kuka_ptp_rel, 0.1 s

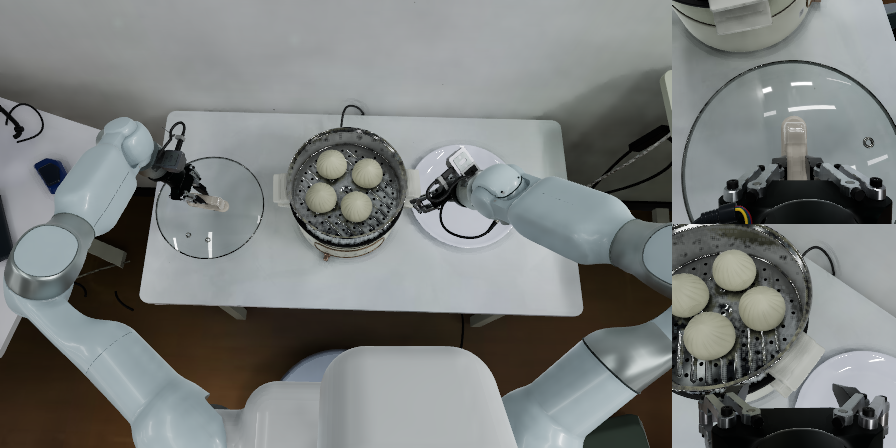R joints 69 52 -127 105 114 -20 -2, 528 -173 251, 35 31 -88, 65 -76 0, 90. L joints -39 -42 104 -60 -38 -14 65, 535 367 160, -4 -30 -95, -98 18 -1, 20. Camera 76 22 1345, 32 1 -95, 2 -100 -1

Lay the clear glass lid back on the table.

R: PTP_REL {A1 -0.88, A2 1.48, A3 0.93, A4 -0.74, A5 -0.75, A6 0.03, A7 -1.05}
R: GRIP(89.8)
L: PTP_REL {A1 1.67, A2 -0.86, A3 -0.05, A4 0.73, A5 -0.14, A6 -0.14, A7 -1.41}
L: GRIP(0.0)
